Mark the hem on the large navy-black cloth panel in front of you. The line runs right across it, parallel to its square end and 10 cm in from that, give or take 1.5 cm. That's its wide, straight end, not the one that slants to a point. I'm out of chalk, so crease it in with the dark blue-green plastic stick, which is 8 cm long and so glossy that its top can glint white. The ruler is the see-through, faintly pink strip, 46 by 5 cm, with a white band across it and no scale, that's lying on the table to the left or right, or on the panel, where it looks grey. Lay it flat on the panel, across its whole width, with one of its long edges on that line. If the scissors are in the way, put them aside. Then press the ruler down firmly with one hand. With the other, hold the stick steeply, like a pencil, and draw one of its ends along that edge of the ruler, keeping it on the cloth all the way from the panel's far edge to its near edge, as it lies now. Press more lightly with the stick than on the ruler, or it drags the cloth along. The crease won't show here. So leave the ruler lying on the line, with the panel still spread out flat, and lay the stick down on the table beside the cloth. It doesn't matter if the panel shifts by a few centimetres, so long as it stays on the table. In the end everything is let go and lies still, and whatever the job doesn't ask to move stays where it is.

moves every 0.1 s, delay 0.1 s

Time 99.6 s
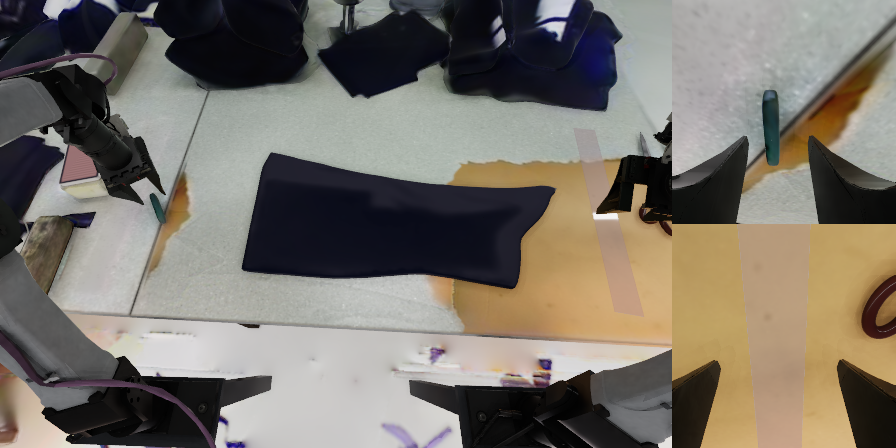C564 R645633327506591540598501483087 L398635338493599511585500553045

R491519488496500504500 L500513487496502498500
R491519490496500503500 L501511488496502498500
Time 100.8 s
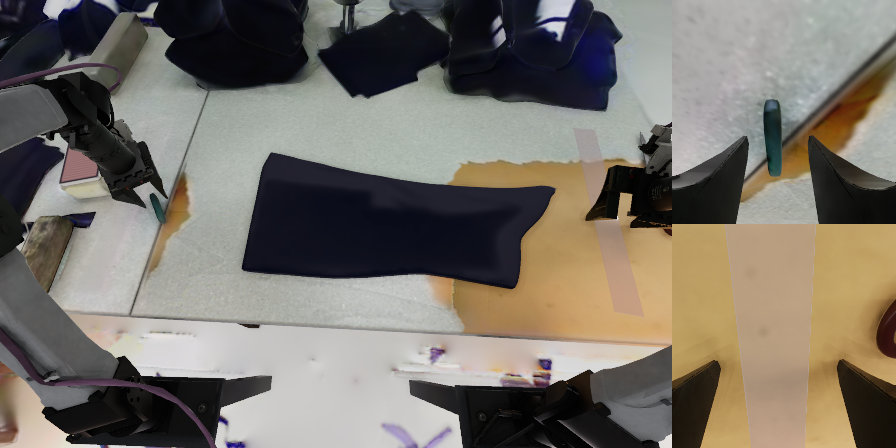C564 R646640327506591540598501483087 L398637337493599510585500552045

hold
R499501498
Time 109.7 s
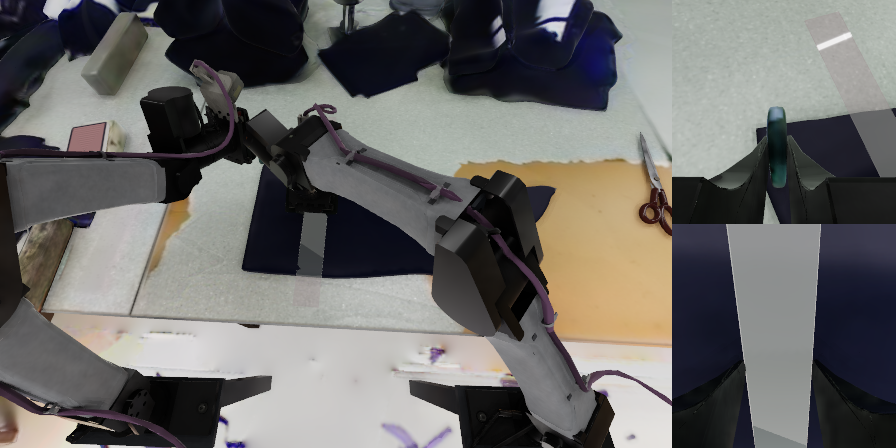C564 R489635330504591540600499493049 L460619364547539579588485455013

hold
hold
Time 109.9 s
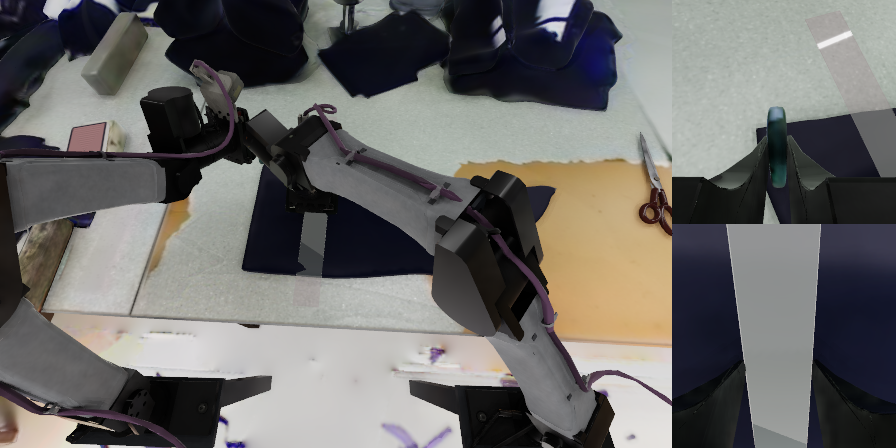C564 R489635330504591541600499493049 L460619364547539579588485455013

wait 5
R498500500
R496500500500501500490
R496500500
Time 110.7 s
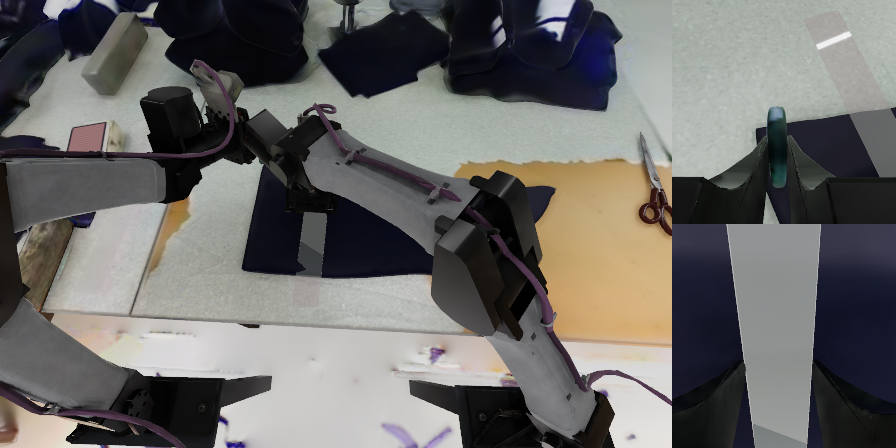C564 R488635330504591541600499493049 L460619364547539579588485455013

R498500499
hold
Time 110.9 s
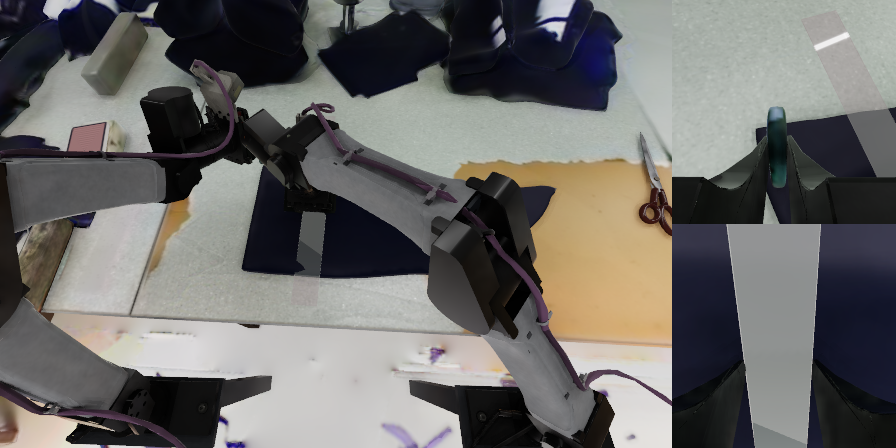C564 R488635330504591541600499493049 L460619364547539579588485455013

hold
hold
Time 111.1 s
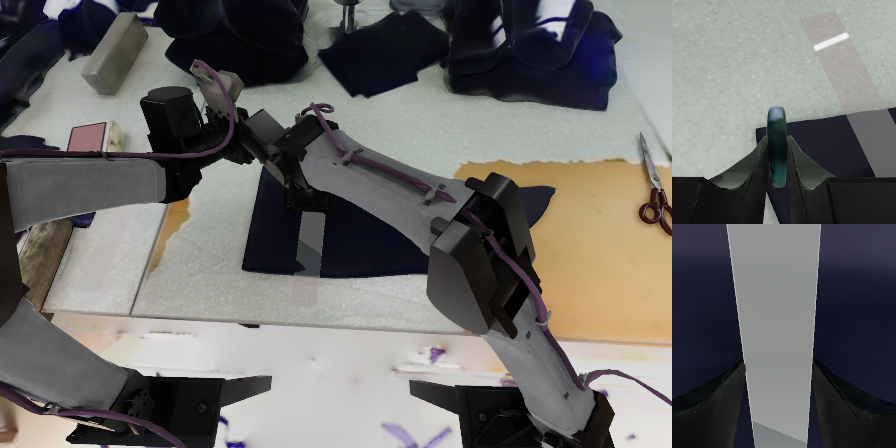C564 R488635330504591541600499493049 L460619364547539579588485455013

R500500499499501500528
R500500499499500500528
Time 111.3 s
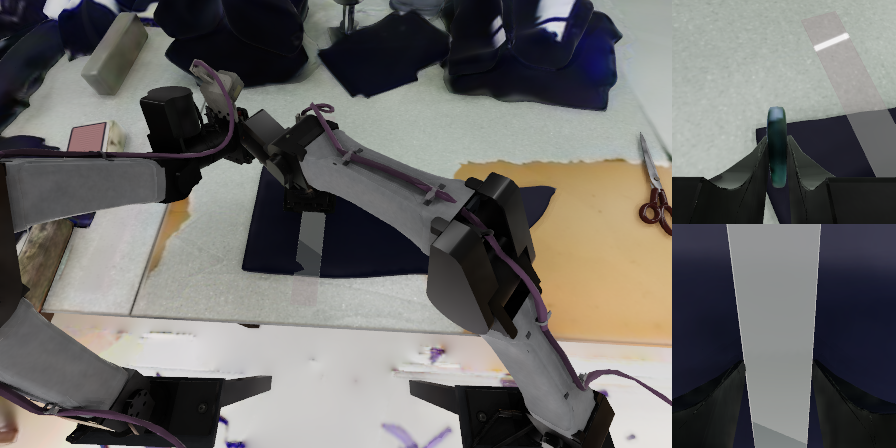C564 R488635330505591541600498492051 L460619364547539579588485455013

R499500499500500501524
hold
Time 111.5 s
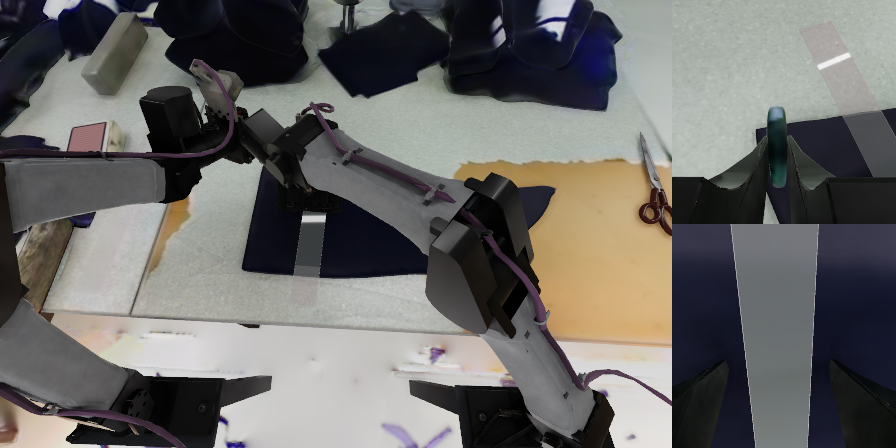C564 R488635330505591541600499492076 L460619364547539579588485455013

hold
hold
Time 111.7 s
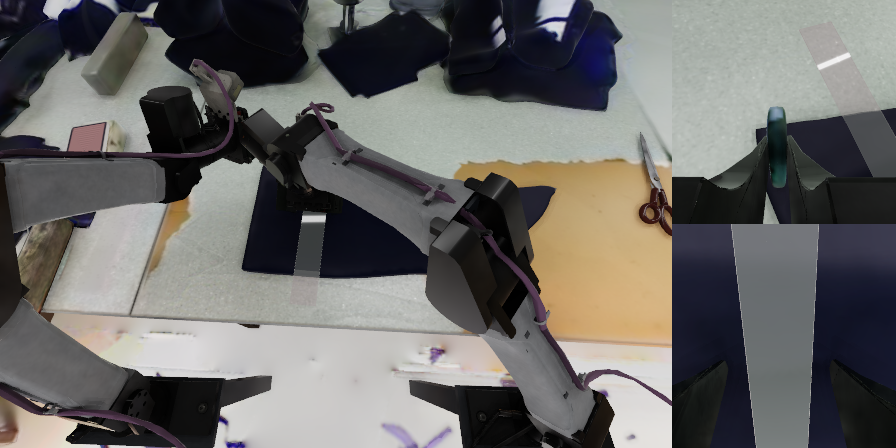C564 R487635330504591541600499492076 L460619364547539579588485455013

R501500498
R501486498
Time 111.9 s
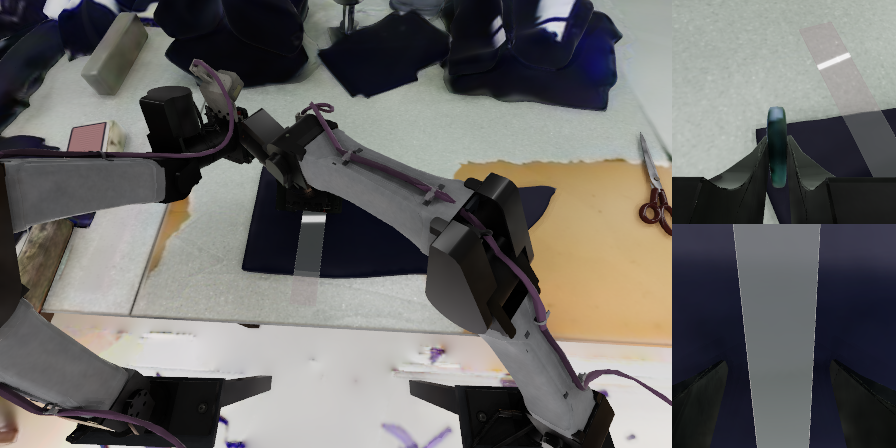C564 R487635330504591541600499492076 L460619364547539579588485455013

R501469498
R498464501
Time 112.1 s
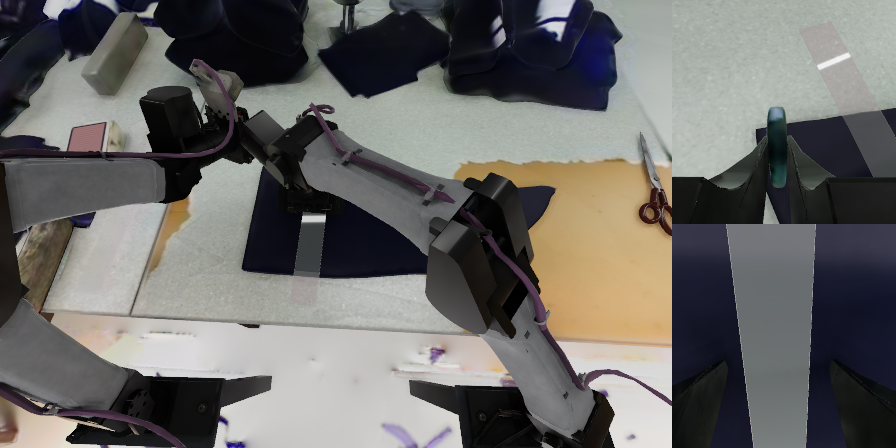C564 R489635329506592539600497492076 L460619364547539579588485455013

R492465506503500510500
R494473504502500515500
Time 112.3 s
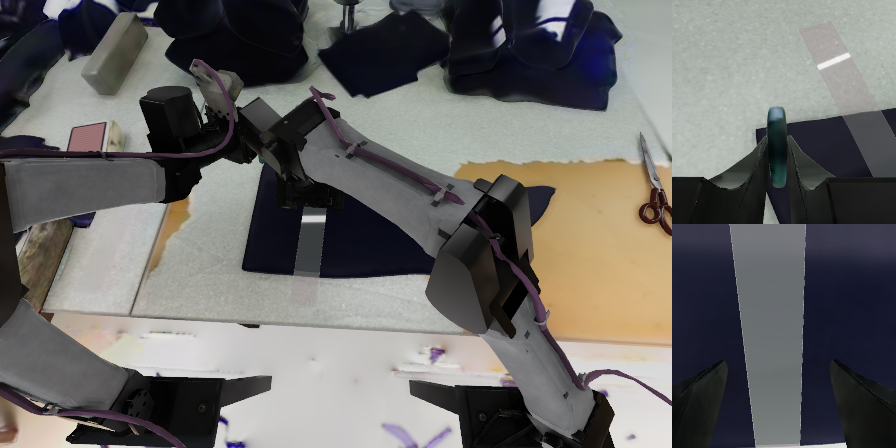C564 R488629330504591541600499492076 L460619364547539579588485455013

R498482501501499519475 L511499503
R500481500501499522475 L523499506
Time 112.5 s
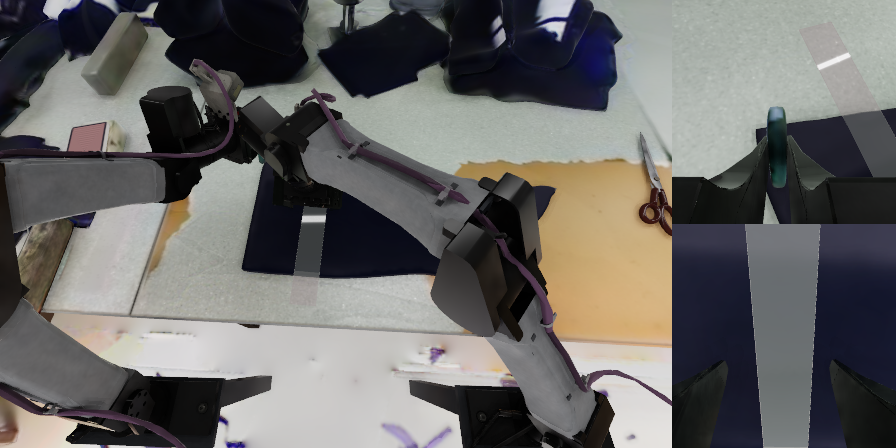C564 R486630330497591542599507493065 L461618364547539579588485455013

R503484501500500523461 L532499508500499499490
R503490499499499521474 L533506508
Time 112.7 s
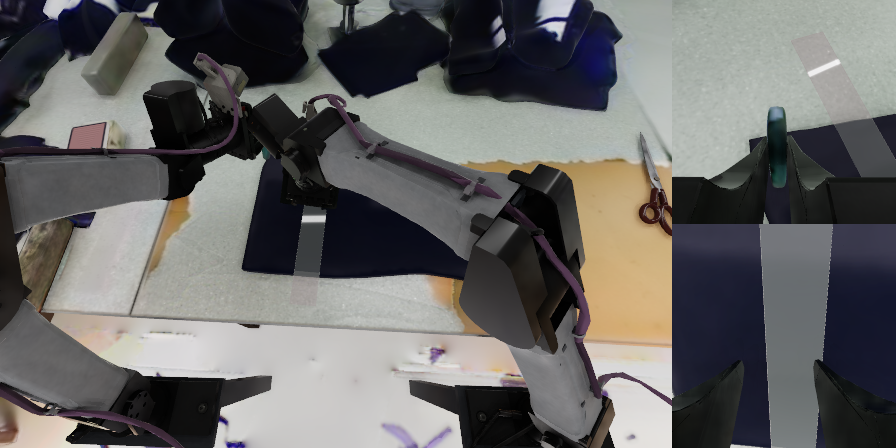C564 R486629331489589544598516493046 L465615365549536579587486452013

R502492496497499515486 L519516506496496500490
R501493495497498514482 L514525506494495500490
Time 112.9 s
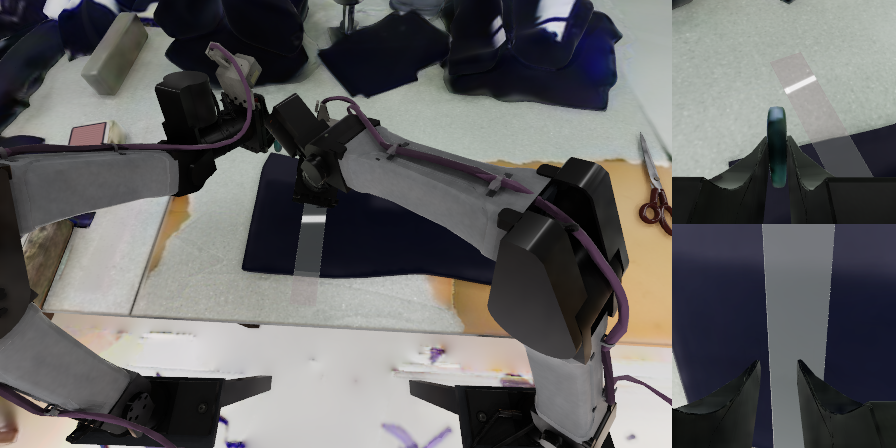C564 R487630331480588544596526492026 L472611367551533579586487450013

R498491498499498515483 L512529506494495501490
R500489499500499515491 L515528506494496501490
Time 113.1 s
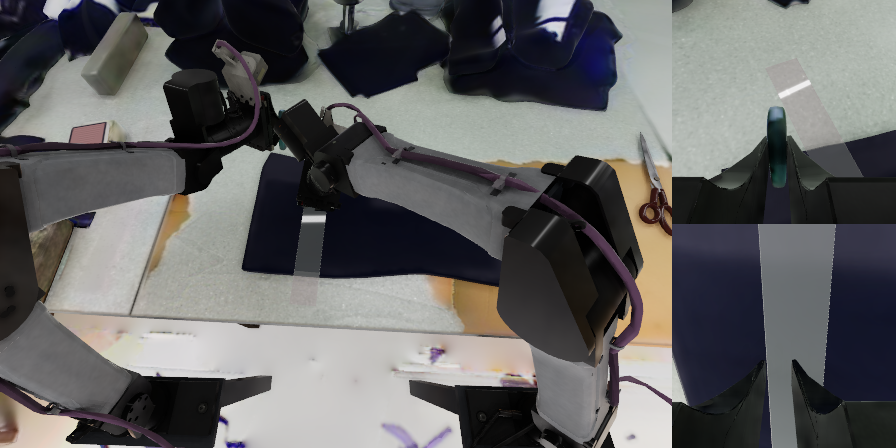C564 R486632331474586543594532493008 L474612368550533580586487451013

R501487499500499512500 L512526504494497501490
R501488499500499511491 L508526504495496501490
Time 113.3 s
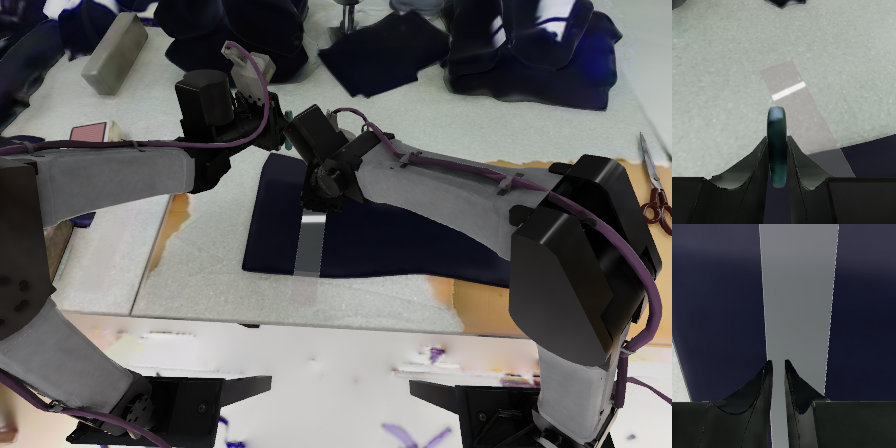C564 R486633331470585543593537492008 L477612368550534580586486451013

R499489500500499511491 L505528504495496501490
R500490500500499510500 L506530503495497501490
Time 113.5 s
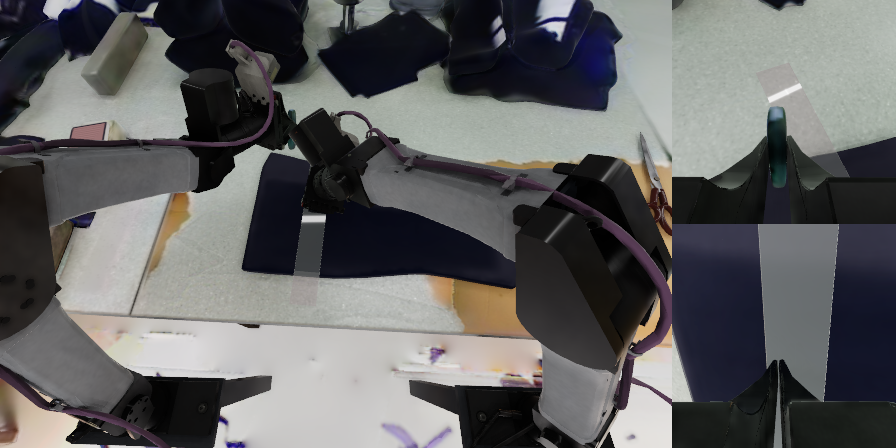C564 R486634331466583544591541493000 L478613369550534580587486452013

R501491500500499510500 L507529503495497501490
R501490500500499510500 L507527504496497500490
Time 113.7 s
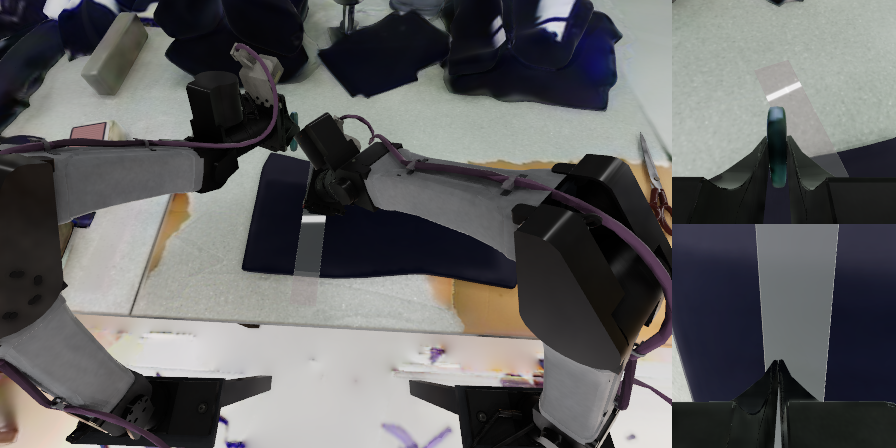C564 R486636331464582544590544493000 L479615369550535579587486452013

R501489501500499511500 L508525504496497500490
R501488500500499508500 L505525503496497501490
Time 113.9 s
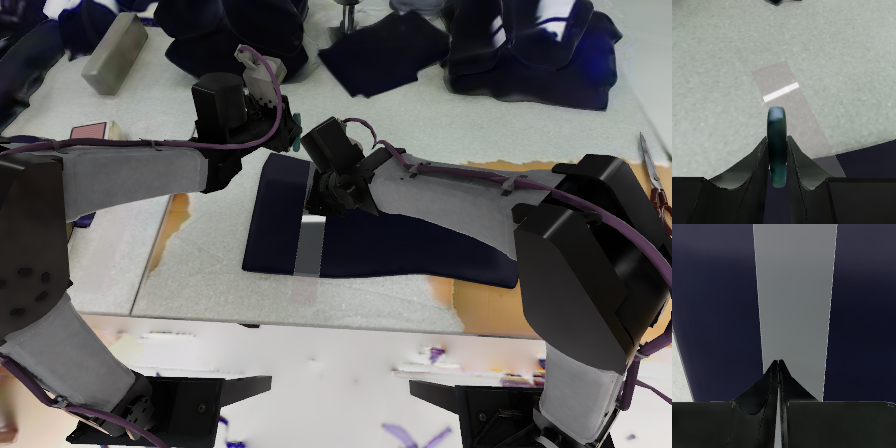C564 R486636331460580544588548493000 L480615369550534580587486452013

R502488499499499506500 L503524502496497501490
R502488499500499504500 L501523501496497501490
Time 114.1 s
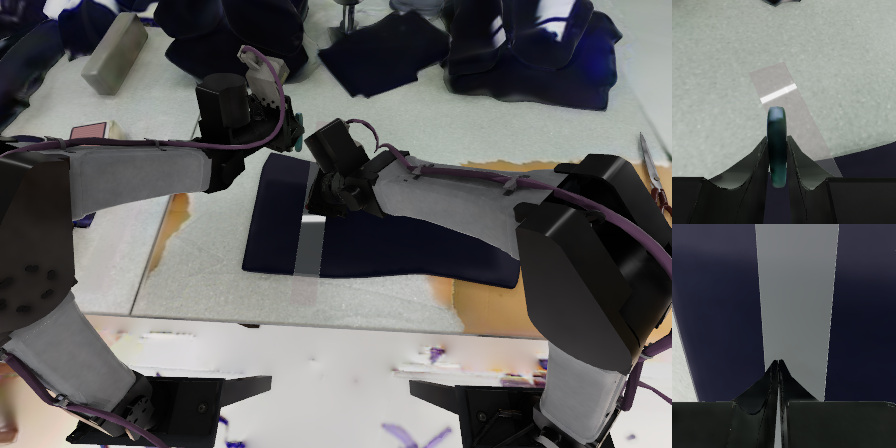C564 R486636331459580544587549493000 L481616369549535580587486452013

R502488500500499503500 L500523501496497501490
R502488500 L500523501496497501490
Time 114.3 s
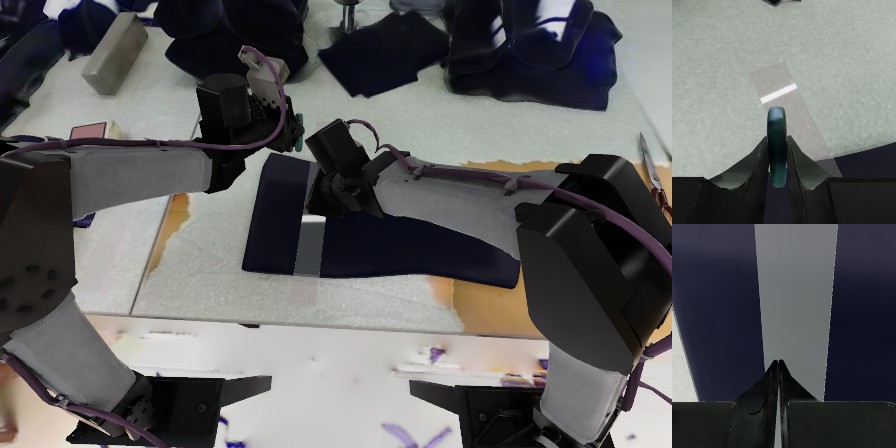C564 R486636331458580544587549493000 L481616369549535580587486452013

R502488500500499503500 L501523501496498501490
R502488500 L500520500496498501490
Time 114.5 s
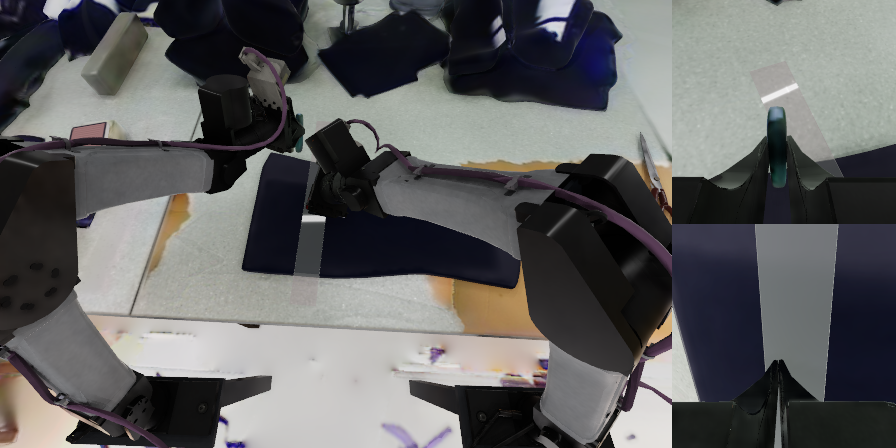C564 R486635331458579544586550493000 L481618370548536580587486453013

R501490501 L500511500
R500494500 L500503500
